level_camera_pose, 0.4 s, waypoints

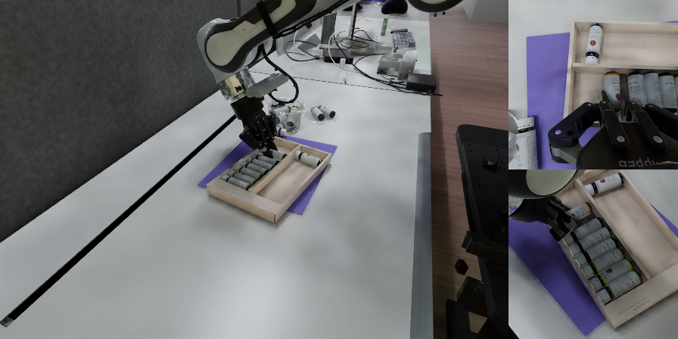R 44 457 767, 45 84 -30, -55 0 -83, 24. Camera 478, 0 55 83, 100 0 0
R511614442545584470445500417024

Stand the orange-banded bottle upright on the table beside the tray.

R512610441545584470445500417000
